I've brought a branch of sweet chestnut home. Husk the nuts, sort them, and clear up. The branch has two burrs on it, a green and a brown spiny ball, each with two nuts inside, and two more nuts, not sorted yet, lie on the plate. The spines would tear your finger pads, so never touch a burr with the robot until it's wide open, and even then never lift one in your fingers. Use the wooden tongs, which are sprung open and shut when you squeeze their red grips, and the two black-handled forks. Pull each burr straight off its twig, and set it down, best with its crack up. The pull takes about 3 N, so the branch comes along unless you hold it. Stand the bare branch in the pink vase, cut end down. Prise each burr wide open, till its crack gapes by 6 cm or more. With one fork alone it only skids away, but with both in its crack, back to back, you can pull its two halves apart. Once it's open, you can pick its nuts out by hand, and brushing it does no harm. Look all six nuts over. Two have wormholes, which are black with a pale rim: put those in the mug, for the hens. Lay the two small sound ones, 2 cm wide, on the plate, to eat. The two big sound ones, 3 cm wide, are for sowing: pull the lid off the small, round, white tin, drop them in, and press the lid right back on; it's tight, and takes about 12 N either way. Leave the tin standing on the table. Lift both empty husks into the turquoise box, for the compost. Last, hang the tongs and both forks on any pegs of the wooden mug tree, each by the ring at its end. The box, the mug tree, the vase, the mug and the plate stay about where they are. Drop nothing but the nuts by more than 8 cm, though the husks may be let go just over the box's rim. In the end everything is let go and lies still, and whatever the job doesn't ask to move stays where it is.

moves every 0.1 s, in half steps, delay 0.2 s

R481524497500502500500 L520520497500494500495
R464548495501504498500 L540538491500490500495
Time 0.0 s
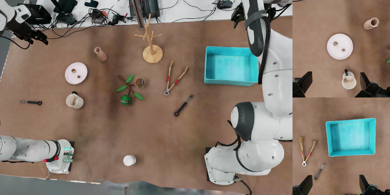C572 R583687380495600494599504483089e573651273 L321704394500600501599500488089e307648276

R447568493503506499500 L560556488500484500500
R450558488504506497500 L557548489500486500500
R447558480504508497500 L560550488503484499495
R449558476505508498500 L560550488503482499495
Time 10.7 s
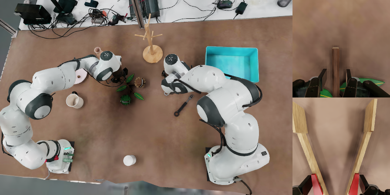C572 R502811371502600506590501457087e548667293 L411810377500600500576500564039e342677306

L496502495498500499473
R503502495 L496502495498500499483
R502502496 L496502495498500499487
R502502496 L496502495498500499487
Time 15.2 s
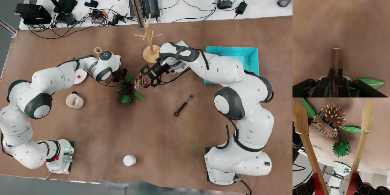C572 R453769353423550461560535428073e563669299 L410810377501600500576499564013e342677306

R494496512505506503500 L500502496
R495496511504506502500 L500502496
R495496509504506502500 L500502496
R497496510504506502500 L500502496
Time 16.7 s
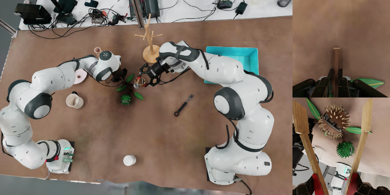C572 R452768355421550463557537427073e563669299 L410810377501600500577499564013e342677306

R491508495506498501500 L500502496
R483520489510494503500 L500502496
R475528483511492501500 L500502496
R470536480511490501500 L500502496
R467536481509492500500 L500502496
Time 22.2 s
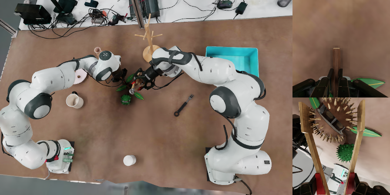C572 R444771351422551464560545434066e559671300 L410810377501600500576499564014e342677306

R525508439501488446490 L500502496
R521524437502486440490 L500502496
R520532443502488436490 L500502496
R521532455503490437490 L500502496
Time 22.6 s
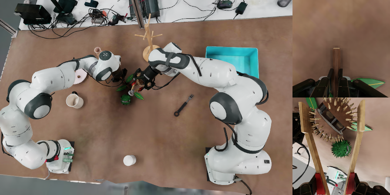C572 R444769346432562461569536437066e557667295 L410810377501600500576499564014e342677306

R521528464503490437490 L502502496
R521526468502490438490 L500502496
R522530475502492443490 L500502496
R521536481501494449490 L502502496
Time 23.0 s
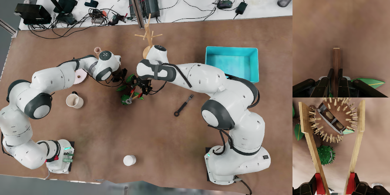C572 R444776337458581459582513444066e548666291 L410810377501600500576499564014e342677306

R522546489501496458490 L500502496
R520552497499498466490 L500502496
R521548502498500474490 L500502496
R521540506497500480490 L502502496
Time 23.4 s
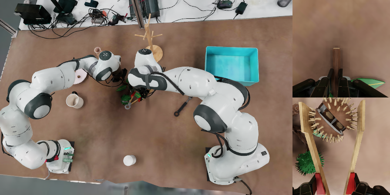C572 R444781333474588460585500447066e542667290 L410810377501600500576499564014e342677306

R521532511497500485490 L500502496
R520524513498502486490 L500502496
R521520511500502487490 L500502496
R520518510499502488490 L502502496
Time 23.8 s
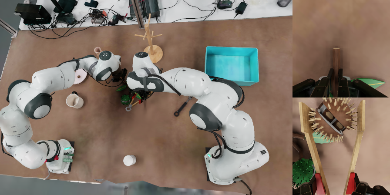C572 R444788332479589459585496448066e539670292 L410810377501600500576499564014e342677306

R518518509499500488490 L500502496
R515520510501502489490 L500502496
R515516510501502489490 L502502496
R514510512501502489490 L500502496
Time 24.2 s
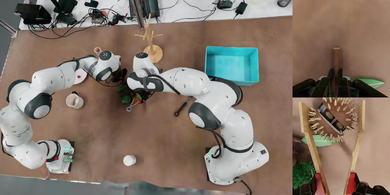C572 R444790332480589458585494448066e538672293 L410810377501600500576499564014e342677306

R515506514503502490490 L500502496
R516506513503502490490 L502502496
R516506513503502490490 L502502496
R516506513503502490490 L500502496
R516506513503502490490 L500502496
R516506513503502490490 L502502496
R513504509502502492490 L502502496
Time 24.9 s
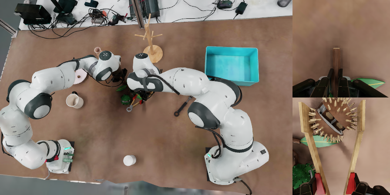C572 R445792332481589458585493448066e538672293 L410810377501600500576499564014e342677306

R509502505 L500502496
R506500501 L500502496
R504498500 L500502496
R505498498 L500502496
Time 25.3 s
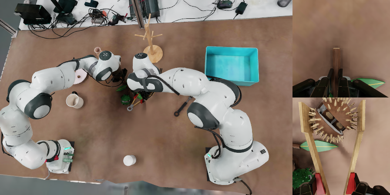C572 R446792333483590460584492447066e538672293 L410810377501600500576499564014e342677306

R504498497 L502502496
R504498497 L500502496
R504498497 L500502496
R504498497 L500502496
R504498497 L502502496
R504498497 L502502496
R504498497 L500502496
L500502496
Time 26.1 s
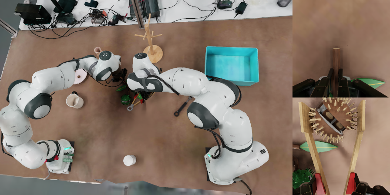C572 R446792333484590460584491447066e537673293 L410810377501600500576499564014e342677306

L500502496
L502502496
L502502496
R498498499500500500514 L500502496
R498498499500500500507 L500502496
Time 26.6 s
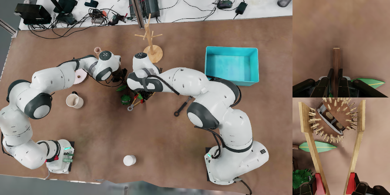C572 R446792333484590459584491447066e537673293 L410810377501600500576499564014e342677306

R500498500500500500507 L500502496
L502502496
L502502496
L500502496
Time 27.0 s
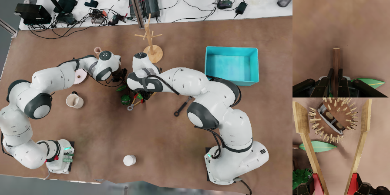C572 R446792333484590459584491447073e537673293 L410810377501600500576499564014e342677306

L500502496
L500502496
L502502496
L502502496
R502476501 L500502496
R503450504 L502502496
R504426506 L502502496
R505410507 L500502496
R500404500503498504500 L500502496
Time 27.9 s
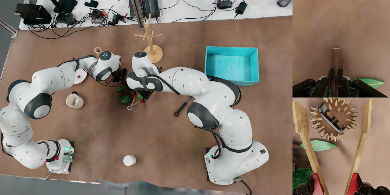C572 R446790334484590459584490447073e538672293 L410810377501600500576499564014e342677306

R493406492504498506500 L500502496
R471418474507496513500 L502502496
R451428455509494518500 L502502496
R450444449509496518500 L502502496
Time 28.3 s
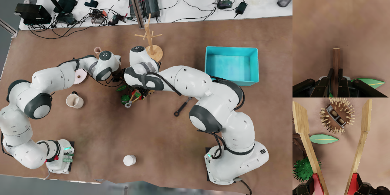C572 R445776335484591461585493448073e539668289 L410810377501600500576499564014e342677306

R443458444511494522500 L500502496
R438466441514494525500 L500502496
R434470437516492526500 L500502496
R450476448513494522500 L500502496
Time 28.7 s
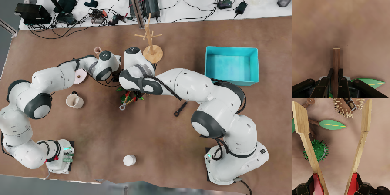C572 R435769329479591465587501451073e539664285 L410810377501600500576499564014e342677306

R450484448515494523500 L500502496
R453492451515494523500 L500502496
R454496454513494522500 L502502496
R468498461511494519500 L502502496
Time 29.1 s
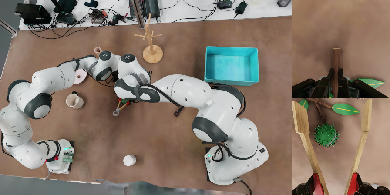C572 R425766322472591470588512455073e538662281 L410810377501600500576499564014e342677306

R479508471508496515500 L500502496
R486516479507498513500 L500502496
R489520483506500510500 L500502496
R489520483504500509500 L502502496
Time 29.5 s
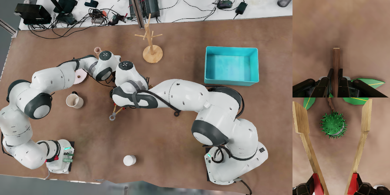C572 R420767318469591472589518458073e537662280 L410810377501600500576499564014e342677306

R488518485503498511500 L502502496
R486518488502500510500 L502502496
R487520491502500510500 L502502496
R485520490502500510500 L502502496
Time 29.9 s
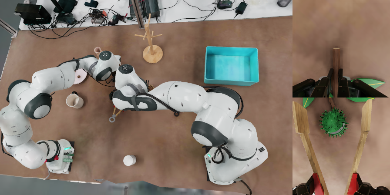C572 R419769316468591473589519458073e536662279 L410810377501600500576499564014e342677306

R485520490502500510500 L502502496
R488514492503500508500 L502502496
R492510494503500508500 L502502496
R493504496503500508500 L502502496
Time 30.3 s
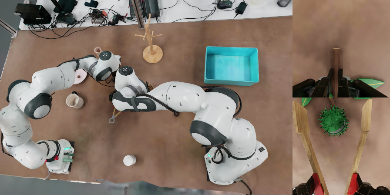C572 R418772315468591473589519458073e535663280 L410810377501600500576499564014e342677306

R495504497503500508500 L502502496
R496504498503500508500 L502502496
R496504498503500508500 L500502496
R496504498503500508500 L500502496
R496504498503500508500 L502502496
R496504498503500508500 L502502496
R497502496501500507500 L502502496
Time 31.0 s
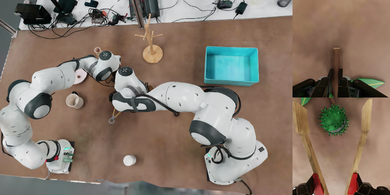C572 R417772315467591473589520458073e535663280 L410810377501600500576499564014e342677306

R500500496 L502502496
R500496496 L502502496
R501494498 L502502496
R501494498 L502502496
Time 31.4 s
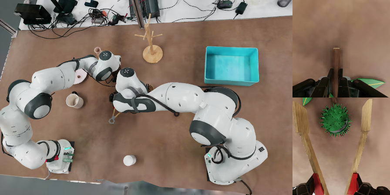C572 R417773314465590474588522458073e535663280 L410810377501600500576499564014e342677306

R501494498 L502502496
R497508496501496498500 L500502496
R494522495502492496500 L502502496
R488536492500492496500 L502502496
R486548493501490494500 L502502496
R483554498501492494500 L502502496
R479554502503494495500 L502502496
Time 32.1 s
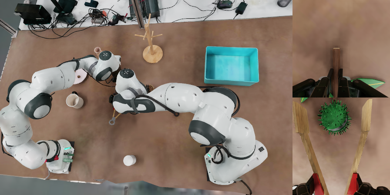C572 R417776312466590472589521460073e534665281 L410810377501600500576499564014e342677306

R477550506505496496500 L502502496
R476544508504496497500 L500502496
R478536509 L500502496
R482524513 L502502496
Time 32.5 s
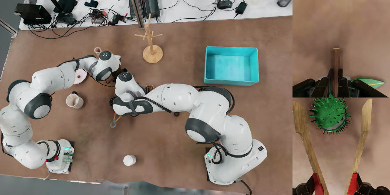C572 R415783310468590471590520462073e531667283 L410810377501600500576499564014e342677306

R484520514 L502502496
R486520515 L502502496
R485522512 L502502496
R486524511 L502502496
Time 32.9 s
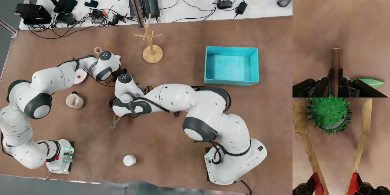C572 R414786309468590470591520462073e529670284 L410810377501600500576499564014e342677306

R484524510 L502502496
R486520511 L502502496
R488514514 L502502496
R490510515 L502502496
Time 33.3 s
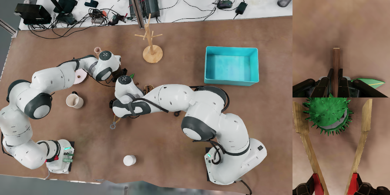C572 R413789308468590470591520463073e528671285 L410810377501600500576499564014e342677306

R491506518 L502502496
R491506518505500498500 L502502496
R492506516 L502502496
R493506514 L502502496
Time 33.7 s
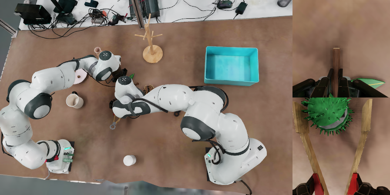C572 R413789308468590471591520462073e528671285 L410810377501600500576499564014e342677306

R494506512 L502502496
R494508512 L500502496
R494508512 L502502496
R492506512 L502502496
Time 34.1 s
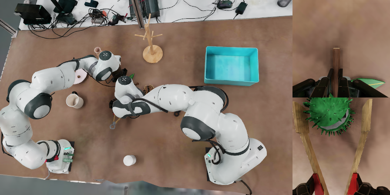C572 R412789308468590471590520463073e528671285 L410810377501600500576499564014e342677306

R492504512 L502502496
R493504510 L502502496
R495504511 L502502496
R495504511 L502502496
R495504511 L502502496
R495504511 L502502496
R495504511 L502502496
R494504508 L502502496
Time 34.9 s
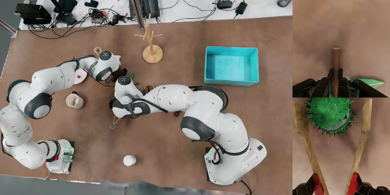C572 R412790309468591472591521463073e527672285 L410810377501600500576499564014e342677306

R495504504 L502502496
L502502496
L502502496
L502502496
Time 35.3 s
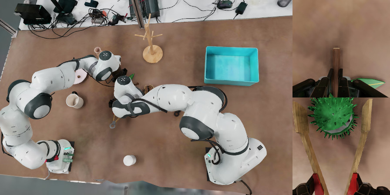C572 R412790310468591473591521464073e527672285 L410810377501600500576499564014e342677306

L502502496
L502502496
L502502496
L502502496
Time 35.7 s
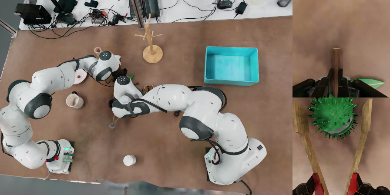C572 R411790310468591473591520463073e527672285 L410810377501600500576499564014e342677306

L502502496
R502498496499498497460 L502502496
R502498496499498497460 L502502496
R501498498498500499460 L502502496
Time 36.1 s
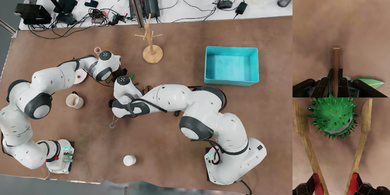C572 R411790310469591473591520463072e527672285 L410810377501600500576499564014e342677306

R501498498498500499460 L502502496
R501500498498500499460 L502502496
R501498498498500499460 L502502496
L502502496
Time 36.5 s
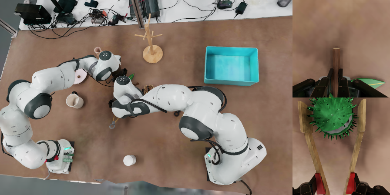C572 R411790310469591473591520463066e527673285 L410810377501600500576499564014e342677306

L502502496
L502502496
L502502496
R499490488 L502502496
R498480479 L502502496
R498470470 L502502496
R497462462 L502502496
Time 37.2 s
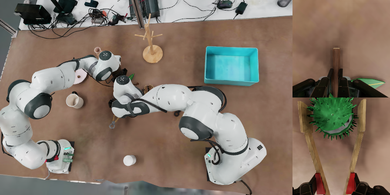C572 R411790310469591473591519463066e526672285 L410810377501600500576499564014e342677306

R497450458 L502502496
R501444458 L502502496
R508428459499502502490 L502502496
R514418460496504503490 L502502496
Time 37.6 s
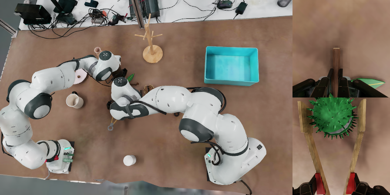C572 R409786306470591472591519463066e527671283 L410810377501600500576499564014e342677306

R532410465486514509490 L502502496
R550410469477524515490 L502502496
R568412477470532518490 L502502496
R580418485468534519490 L502502496
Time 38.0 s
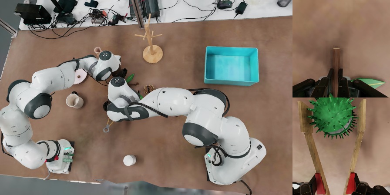C572 R407776302466589470589520459066e529667280 L410810377501600500576499564014e342677306

R582428488469534520490 L502502496
R580434489472536519490 L502502496
R579444491477538519490 L502502496
R575450494479538519490 L502502496
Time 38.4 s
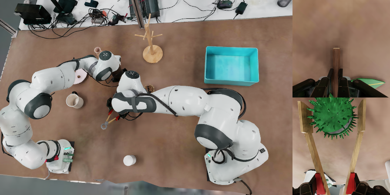C572 R414762302449577461576518437066e540658276 L410810377501600500576499564014e342677306

R576462501482540518490 L502502496
R575470507484544519490 L502502496
R574480513485546517490 L502502496
R573490520487548516490 L502502496
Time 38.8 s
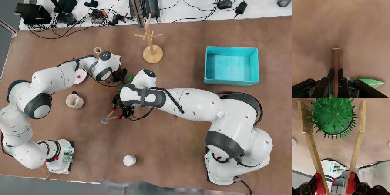C572 R419755302435566462561515422066e547653270 L410810377501600500576499564014e342677306

R574500522489550512490 L502502496
R574508527492552512490 L502502496
R578520529494552508490 L502502496
R581532535495554506490 L502502496
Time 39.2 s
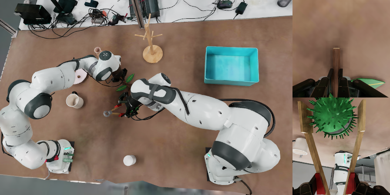C572 R424751306421554471540510409066e551649262 L410810377501600500576499564014e342677306

R585546539496558503490 L502502496
R586556542497558501490 L502502496
R589564541498558499490 L502502496
R591570542499558497490 L502502496
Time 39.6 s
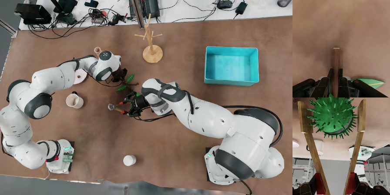C572 R430752311411545491512503401066e552647256 L410810377501600500576499564014e342677306

R588576538498554495490 L502502496
R585582532499548493490 L502502496
R575586525500538491490 L502502496
R567590519501528489490 L502502496
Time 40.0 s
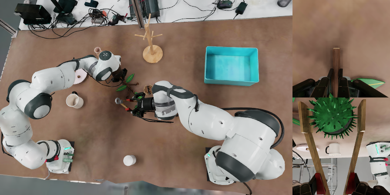C572 R436758316409541510489499401066e552647255 L410810377501600500576499564014e342677306

R558586514499522488490 L502502496
R548580511501516489490 L502502496
R542572506501510489490 L502502496
R538564501501508489490 L502502496
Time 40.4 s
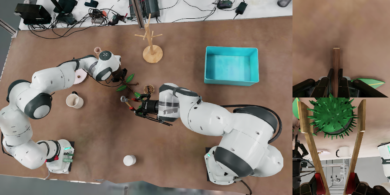C572 R440766319411540522475498403066e552648259 L410810377501600500576499564014e342677306

R535558502503506490490 L502502496
R533552501502506492490 L502502496
R531550500502506492490 L502502496
R531550500502506492490 L502502496
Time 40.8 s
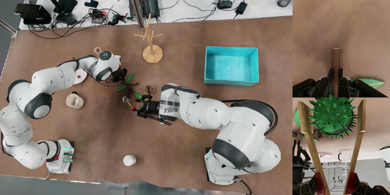C572 R441771319412541523474497403066e551650264 L410810377501600500576499564014e342677306

R530544499503506490490 L502502496
R530538499503506490490 L502502496
R528532499503504490490 L502502496
R528530499503504490490 L502502496
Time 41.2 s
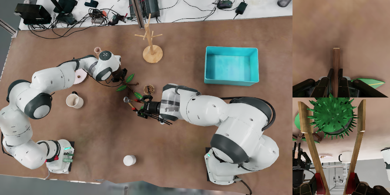C572 R442773319412541523474497404066e551651267 L410810377501600500576499564014e342677306

R528528499501504489490 L502502496
R528528499501504489490 L502502496
R529528497501504489490 L502502496
R529530497501504489490 L502502496
R529530497501504489490 L502502496
R529530497501504489490
R529530497501504489490 L502502496
R530530495501504489490 L502502496
R530530495501504489490 L502502496
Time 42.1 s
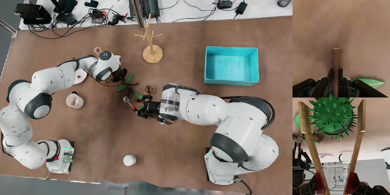C572 R441774320412540523473498404066e551651267 L410810377501600500576499564014e342677306

R525524495500504491490 L502502496
R522518496499502493490 L502502496
R521516495501502494490 L502502496
R521514495501502494490 L502502496
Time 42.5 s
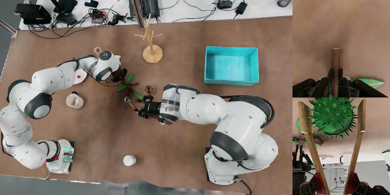C572 R443776320412542524472498404066e551651268 L410810377501600500576499564014e342677306

R519514494501502494490 L502502496
R519512494501502494490 L502502496
R519512494501502494490 L502502496
R519512494501502494490 L502502496
R519512494501502494490 L502502496
R519512494501502494490
R519512494501502494490 L502502496
R513506496 L502502496
R508500497 L502502496
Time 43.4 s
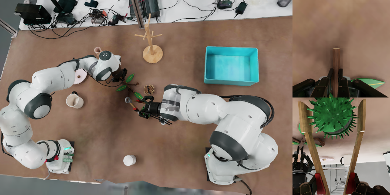C572 R444777320413543525472499404066e551651268 L410810377501600500576499564014e342677306

R504496497 L502502496
R504496497 L502502496
R502496496
R502496496 L502502496
R502496496 L502502496
R502496496
R502496496 L502502496
R502496496 L502502496
R502494496 L502502496
R501494498 L502502496
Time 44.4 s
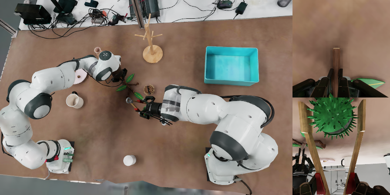C572 R445778319414544526471499404066e551651268 L410810377501600500576499564014e342677306

R503494499
R502494501
R502496501 L502502496
R502496501 L502502496
R502496501500500500514
R502496501500500500508
